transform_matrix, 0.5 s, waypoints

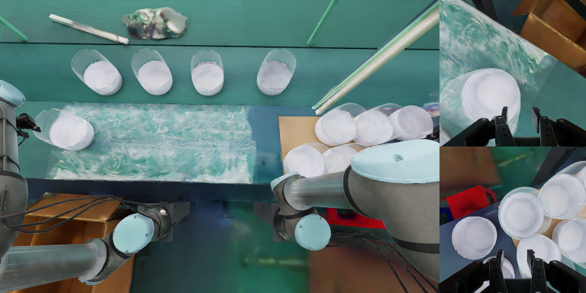R 310 -755 268, 0 0 -100, 39 92 0, 44. L 373 776 182, 1 0 -100, -50 87 0, 44. Camera 140 8 910, 23 0 -97, 0 -100 0
right matrix: -0.919 0.394 0.000 0.310 0.394 0.919 -0.001 -0.755 0.000 -0.001 -1.000 0.268; gripper: 0.044
left matrix: -0.867 -0.499 0.008 0.373 -0.499 0.867 0.004 0.776 -0.009 0.000 -1.000 0.182; gripper: 0.044

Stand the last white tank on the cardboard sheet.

right matrix: -0.919 0.395 0.000 0.310 0.395 0.919 -0.001 -0.755 0.000 -0.001 -1.000 0.268; gripper: 0.043
left matrix: -0.867 -0.499 0.007 0.371 -0.499 0.867 0.004 0.776 -0.008 0.000 -1.000 0.130; gripper: 0.043
